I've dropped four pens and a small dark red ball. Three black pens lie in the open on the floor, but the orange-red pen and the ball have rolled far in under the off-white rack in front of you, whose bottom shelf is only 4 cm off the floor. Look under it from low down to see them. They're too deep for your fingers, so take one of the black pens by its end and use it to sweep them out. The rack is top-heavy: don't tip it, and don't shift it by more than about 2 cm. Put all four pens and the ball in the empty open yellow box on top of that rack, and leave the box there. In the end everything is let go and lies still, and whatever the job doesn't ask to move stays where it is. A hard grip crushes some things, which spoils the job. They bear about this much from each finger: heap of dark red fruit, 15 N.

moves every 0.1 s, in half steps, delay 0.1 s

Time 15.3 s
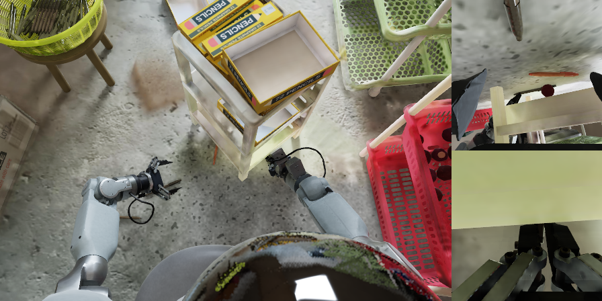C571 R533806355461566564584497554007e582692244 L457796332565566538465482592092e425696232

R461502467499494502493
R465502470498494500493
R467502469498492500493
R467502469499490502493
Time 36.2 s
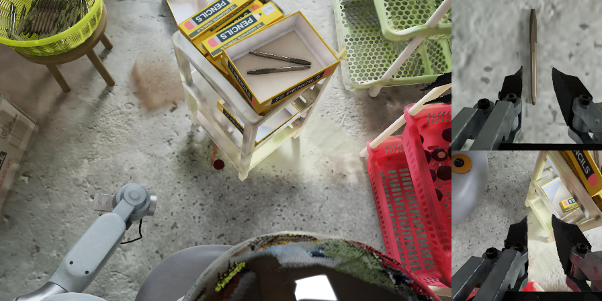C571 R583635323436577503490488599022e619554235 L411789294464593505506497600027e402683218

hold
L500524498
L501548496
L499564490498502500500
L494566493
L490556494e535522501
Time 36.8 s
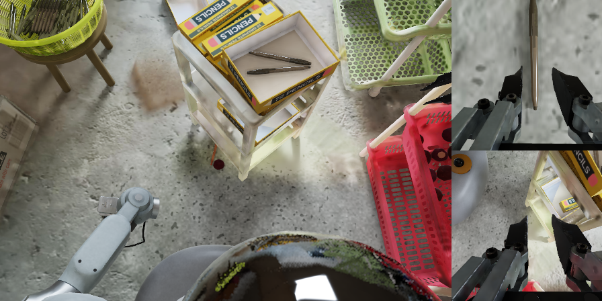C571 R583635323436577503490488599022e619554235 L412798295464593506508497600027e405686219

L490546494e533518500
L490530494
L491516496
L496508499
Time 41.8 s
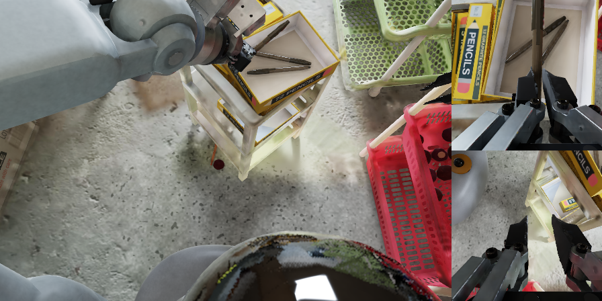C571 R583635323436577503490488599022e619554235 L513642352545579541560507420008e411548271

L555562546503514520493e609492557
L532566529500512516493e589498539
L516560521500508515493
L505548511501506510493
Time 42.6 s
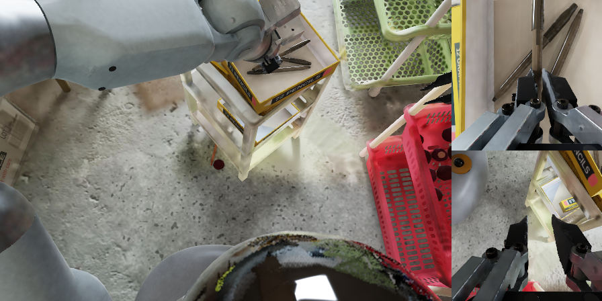C571 R583635323436577503490488599022e619554235 L524661360535586537547518413008e437549286

hold
hold
hold
L498500500500500500516
L498500500500500500516
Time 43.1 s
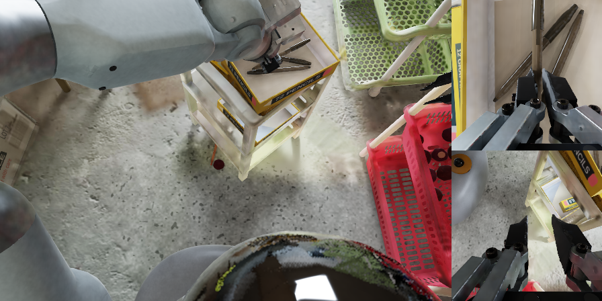C571 R583635323436577503490488599022e619554235 L524661360535586537547518413009e437549286

L498500500500500500512
L500500500500500500505
hold
hold
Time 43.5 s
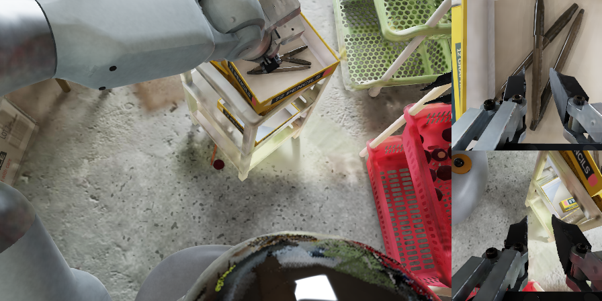C571 R583635323436577503490488599022e619554235 L524661360535586537547518413022e437548286

hold
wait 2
L495476495
L491452490
L486422485501500498500
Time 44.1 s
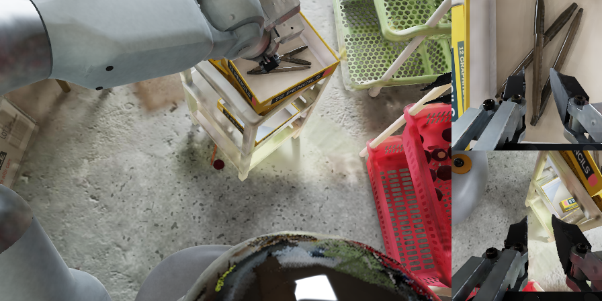C571 R583635323436577503490488599022e619554235 L523658360535586537547518413022e435547284

L481408476499500496500
L450436457499496482500e426472422
L421472442500494467500e381496415
L396530425493494467500
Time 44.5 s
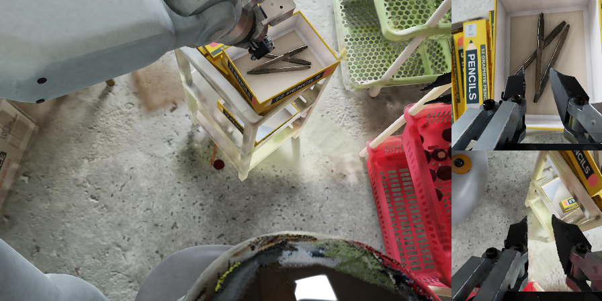C571 R583635323436577503490488599022e619554235 L512642353545580539551512415022e419545270

L406554423495494466500
L416572420495494466540
L422576423495496464540
L433582431495498466531
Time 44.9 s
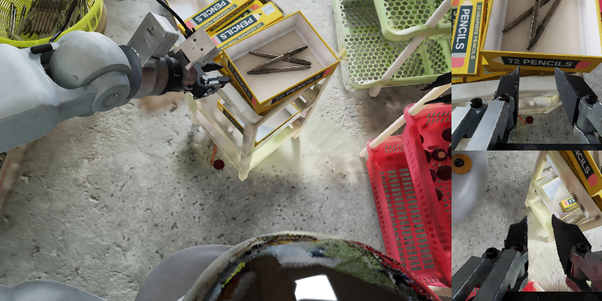C571 R583635323436577503490488599022e619554235 L495652342561568540556500417042e392557258

L443580438496498470512
L453580444495498474500e420624438
L458582449497496474500e440608445
L461592454498498476500
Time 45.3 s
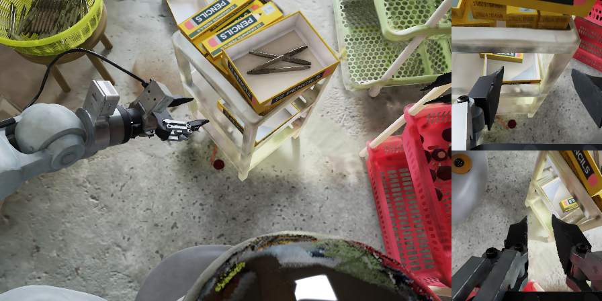C571 R583635323436577503490488599022e619554235 L483669331573555541555487418063e372582246

L461608454496500478500
L462616466497498482500
L469622469498500486500
L478608479499502490500
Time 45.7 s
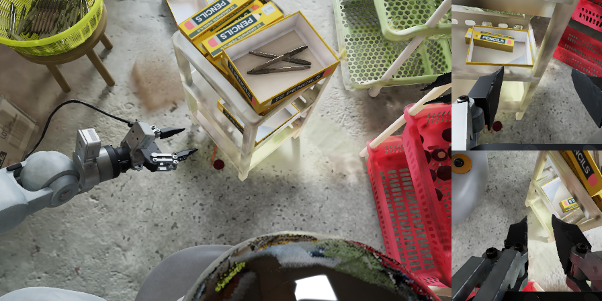C571 R583635323436577503490488599022e619554235 L477690322581543540552479417063e367601241

L482602488499500494500
L491606496501502498500
L495618497500504502500
L500624508500506506500
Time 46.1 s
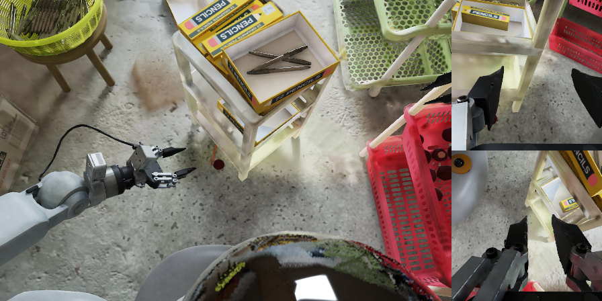C571 R583635323436577503490488599022e619554235 L475713318584540537548478415063e367630233

L504622515502508510500
L508622523502508514500
L513624526501510518500
L517618535501512520500e557594531
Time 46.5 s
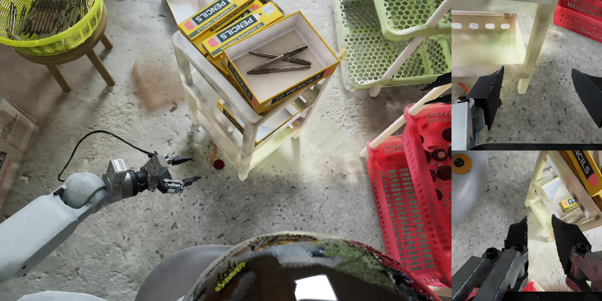C571 R583635323436577503490488599022e619554235 L478738320583547531543483411063e375654231

L518618539500512525500e562584542
L519614549499512529500
L520608553499514529500
L516594554499512527500
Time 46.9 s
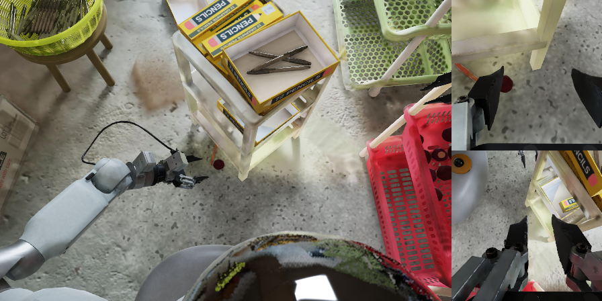C571 R583635323436577503490488599022e619554235 L482762328575562523536491407063e388670241

L510588549499510527500
L509572543500510523500
L508562539499508521500
L503550528498506517500
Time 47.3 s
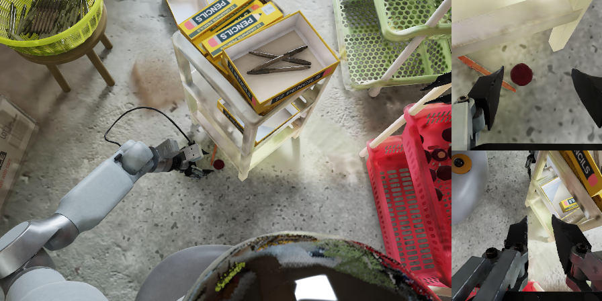C571 R583635323436577503490488599022e619554235 L485779337564575517529496404063e399678254

L504538517499504511500
L500524508500502506500
L499508502
hold
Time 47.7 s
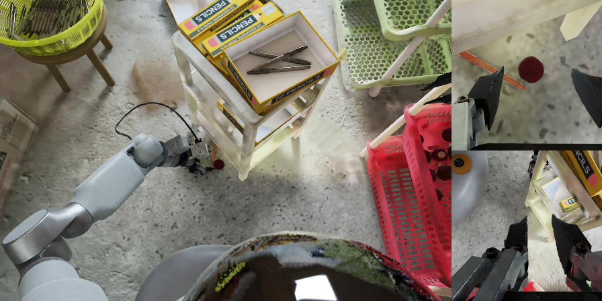C571 R583635323436577503490488599022e619554235 L486785340559579514527498404063e405680260

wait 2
L505518503
L510536506
L513548503
L510550506
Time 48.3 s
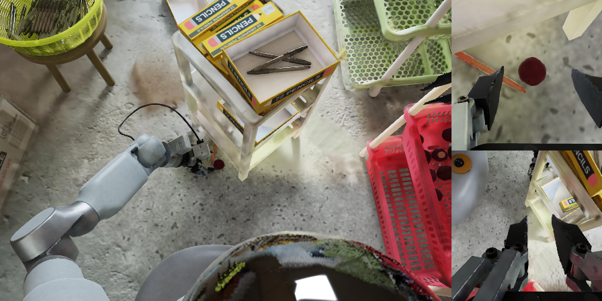C571 R583635323436577503490488599022e619554235 L488790341560579514526498404063e409681261

L508550506
L508548506
L505544505499498502495
L505540505499498502495
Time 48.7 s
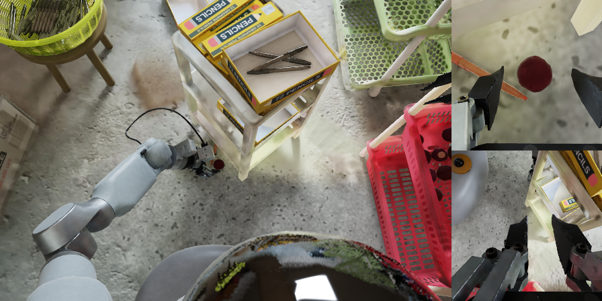C571 R583635323436577503490488599022e619554235 L491799342559579514526498404062e417684265

L507530504500500500494
L505524503500500500494
L498518500
L498514500
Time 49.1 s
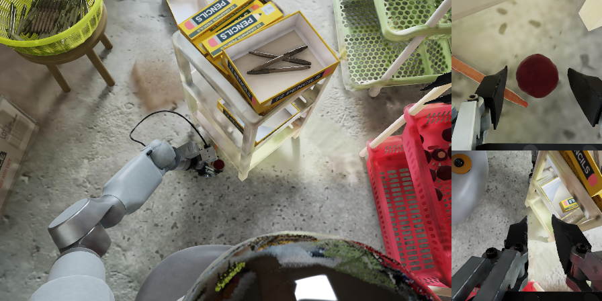C571 R583635323436577503490488599022e619554235 L492804342559579514526497404055e423686267

L498508500500498500494
L500502502500500500495
L500500502500500500494
L502500501500500500494
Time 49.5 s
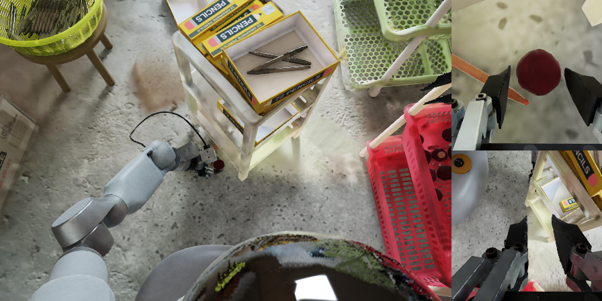C571 R583635323436577503490488599022e619554235 L492806342559579514527497404050e424686267

L502500500500500500494
L502500500500500500494
L502500500500500500494
L500500500500500500494
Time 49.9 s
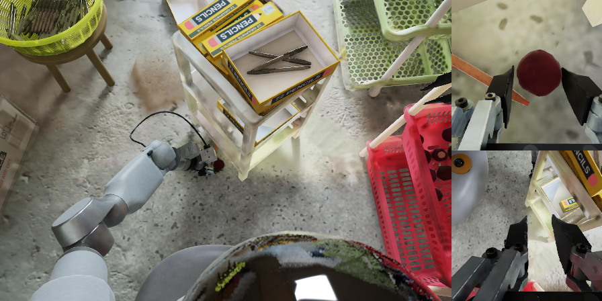C571 R583635323436577503490488599022e619554235 L492806342559579514527497404042e424686268

L502500500500500500494
L502500500500500500494
L502500500500500500494
L500500500500500500494
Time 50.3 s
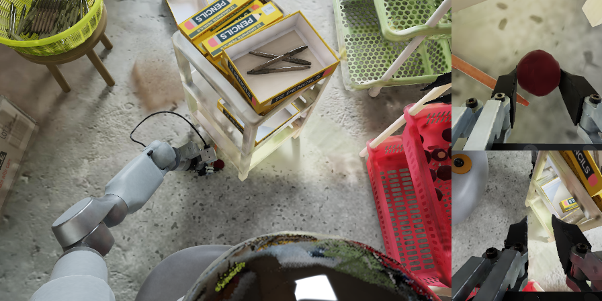C571 R583635323436577503490488599022e619554235 L492806342559579514527497404035e424686268

L500500500500500500494
L500500500500500500494
L500500500500500500495
L500500500500500500507
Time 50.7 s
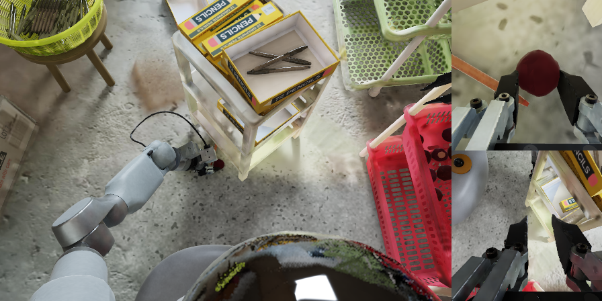C571 R583635323436577503490488599022e619554235 L492806342559579514527497404032e424686268

hold
hold
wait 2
L495486497501498498500
L490470492503496495500
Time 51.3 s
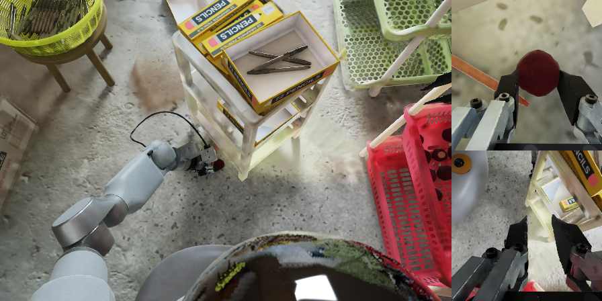C571 R583635323436577503490488599022e619554235 L492805342559579514527497404032e423686267

L480448487504492491500
L479430483503490487500
L479406476504488483500
L479390474506486482500
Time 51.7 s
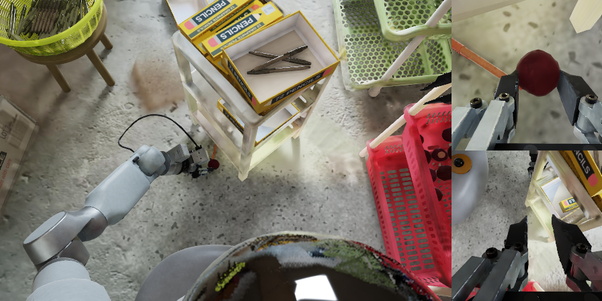C571 R583635323436577503490488599022e619554235 L487795339563575520533497406032e410684258

L480380472508486482500
L487374472507486480500
L489372474507486480500
L490372476506488482500
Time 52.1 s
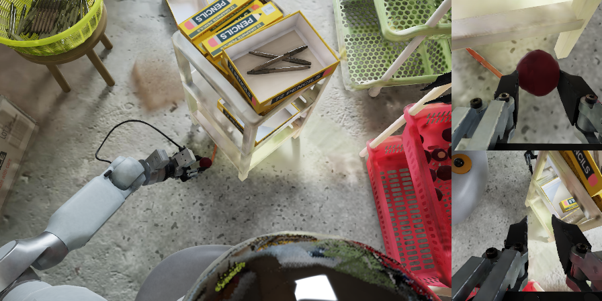C571 R583635323436577503490488599022e619554235 L482771334569565531544496410032e393676242

L492370477506490484500
L496368483507490486500e453448444
L497370482505492486500e458448451
L500370484505494486500
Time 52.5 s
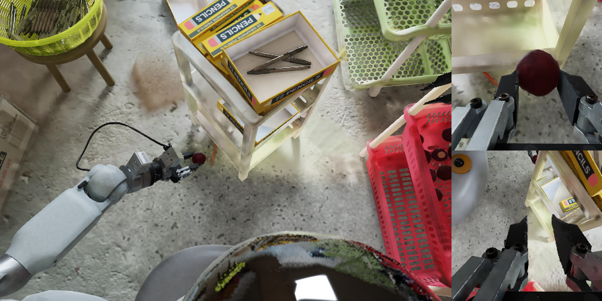C571 R583635323436577503490488599022e619554235 L479746330573556539551494414032e381664231

L499370488504496491500
L505370488502496493500
L510368491
L512372491503502497500
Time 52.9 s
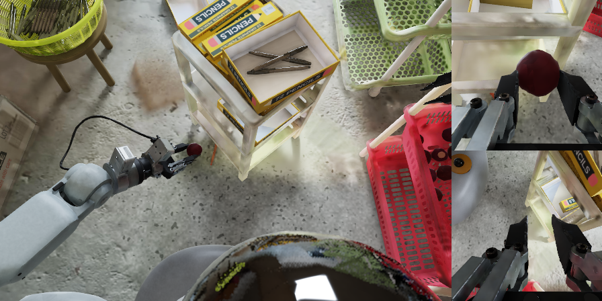C571 R583635323436577503490488599022e619554235 L478720328574551544555492417032e373650227

L515370496e474432505
L517374496500504500500e479436507
L525372500500506502500
L526374506501508504500
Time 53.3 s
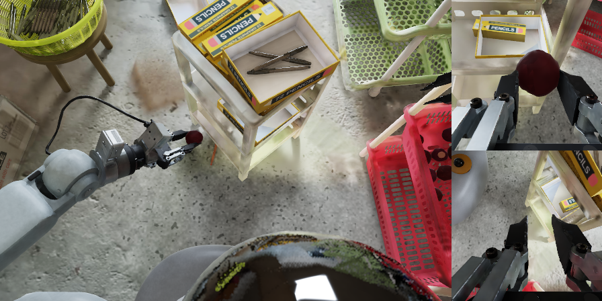C571 R583635323436577503490488599022e619554235 L480694328575551543554491416032e368636229

L529382509501508504500
L528394511501508506500
L537394515502510508500e508510562
L545386522500512508500e510494588
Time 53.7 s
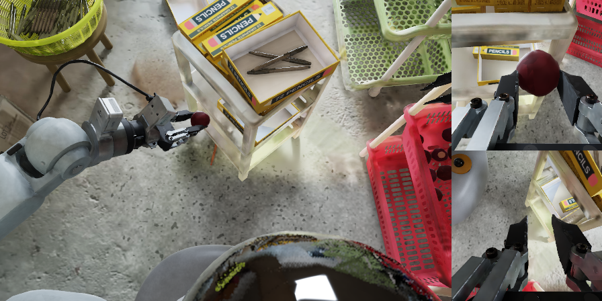C571 R583635323436577503490488599022e619554235 L486672329574555538550492414032e366629237

L561384530498514509500
L569384542497514513500e521350639
L587388558497516519500e547298666
L607384578496518526500e577266689
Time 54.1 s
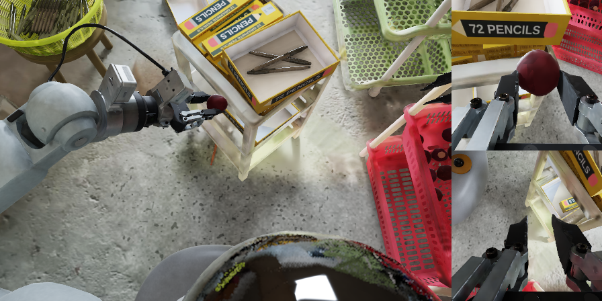C571 R583635323436577503490488599022e619554235 L496658331577555532543491410032e369625252

L619414595496518534500e608256704
L622448615498518542500e639252704
L603492618501514545500e646272673
L575530615505508542500e640314629
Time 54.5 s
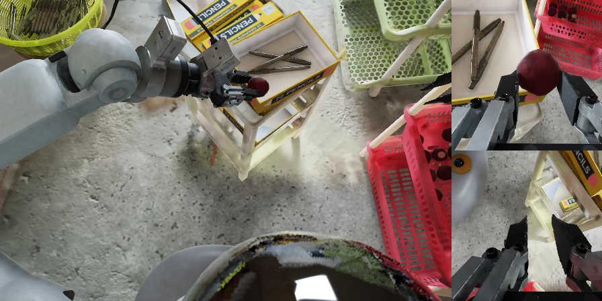C571 R583635323436577503490488599022e619554235 L517650337577561518530489405032e380610277

L534548586505504528500e598396570
L511556543499502513500
L504546517497502505500
L505534505497504503500
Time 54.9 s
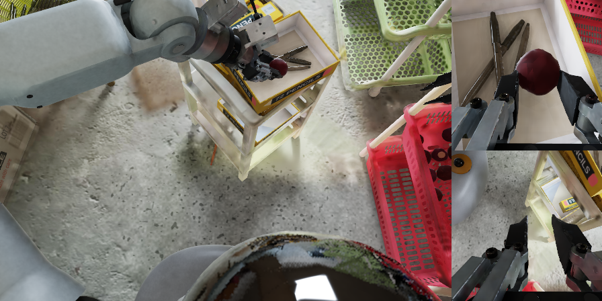C571 R583635323436577503490488599022e619554235 L526660350567573515527495404032e399588294

L501518504e515476502
L501504504e510474498
L499496504
hold
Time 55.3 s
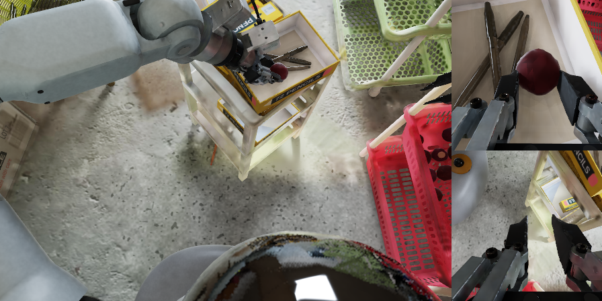C571 R583635323436577503490488599022e619554235 L526662351566574514526495404032e401587295

hold
hold
L500498500500500500520
L500498500500500500520
L500498500500500500515
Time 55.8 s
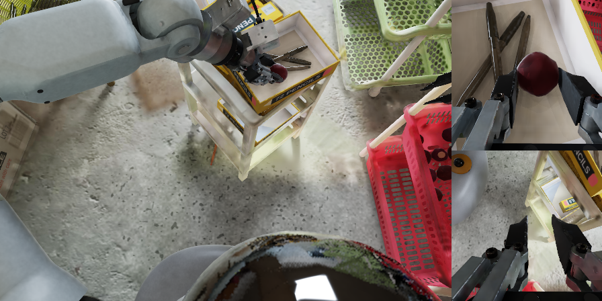C571 R583635323436577503490488599022e619554235 L526662351566574514526495404042e401587295

L500500500500500500505
hold
hold
hold
hold
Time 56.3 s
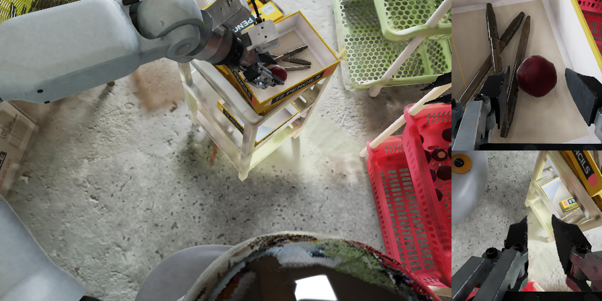C571 R583635323436577503490488599022e619554235 L526662351566574514526495404051e401586295

hold
L493484498
L487466497
L476434494
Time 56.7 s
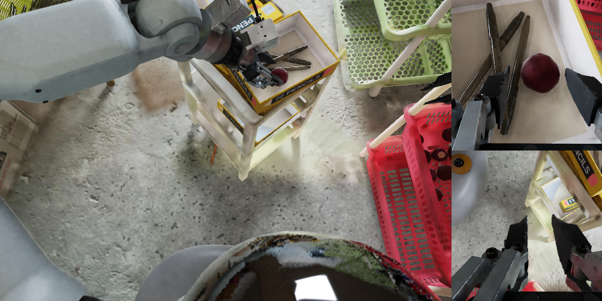C571 R583635323436577503490488599022e619554235 L525660351566574514526495404051e400585293

L468412490e480446455
L438422485e459454436
L408448480504498499500
L394506473
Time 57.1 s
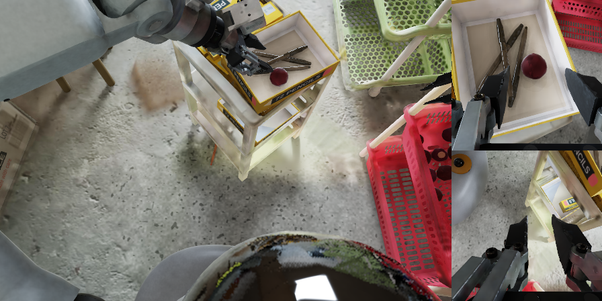C571 R583635323436577503490488599022e619554235 L515645349566573514526495404051e394579284

L400542466501498498500
L411578465498498499495
L424588468500496498495e452540440
L436602469498494499494e460540450
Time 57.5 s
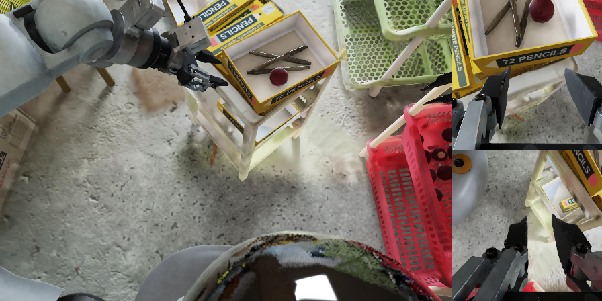C571 R583635323436577503490488599022e619554235 L494654344567572517529496404049e379588270

L444608473498492499494
L455614476498490499494
L461620477498490499494
L470622479498488500494
